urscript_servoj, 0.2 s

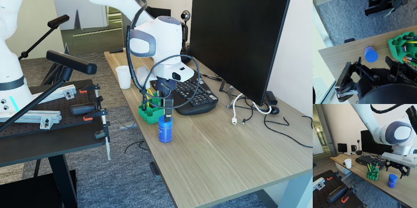R joints -13 37 -18 -101 15 135 -28, 571 -323 117, -1 0 -100, 17 99 0, 89. Camera 335 -1006 599, 24 82 -52, 96 -28 0
servoj([-0.2224, 0.6389, -0.3213, -1.7665, 0.2562, 2.3598, -0.4885])
rq_move(0)

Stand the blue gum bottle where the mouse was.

servoj([-0.2392, 0.7136, -0.3031, -1.7401, 0.2728, 2.4071, -0.4974])
